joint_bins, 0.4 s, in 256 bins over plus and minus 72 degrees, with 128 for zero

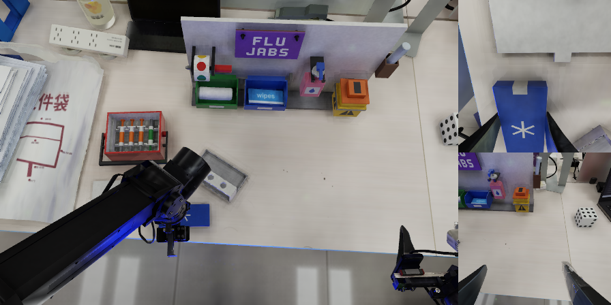R joints -1 25 34 -36 -6 -4, 233 -295 208, 87 7 -50, 9 -100 1, 83. L joints -36 105 67 -49 -1 -130, 266 118 15, 0 0 -100, 100 9 0, 46. Camera 162 13 759, 31 1 -95, 5 -100 1

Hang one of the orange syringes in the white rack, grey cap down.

128 128 128 128 128 128 243 128 129 128 128 128 128 180
